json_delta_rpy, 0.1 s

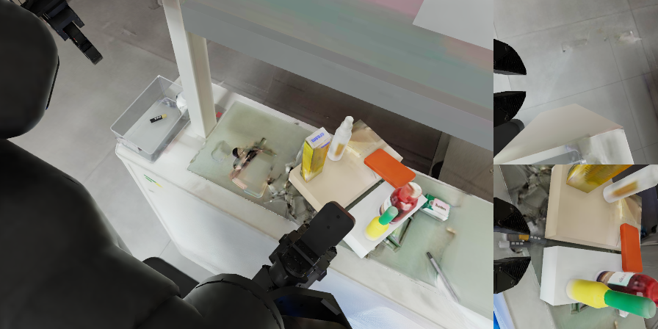R 283 -273 49, 65 -15 -74, -28 -96 -5, 28. L 407 389 126, 23 2 -97, -27 -96 -8, 20. Camera 35 -246 706, 43 24 -87, 49 -87 0

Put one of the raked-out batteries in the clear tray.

{"right": {"position": {"x": -0.6, "y": 1.8, "z": -0.6}, "rotation": {"roll": 0.1, "pitch": 0.0, "yaw": -0.1}}}
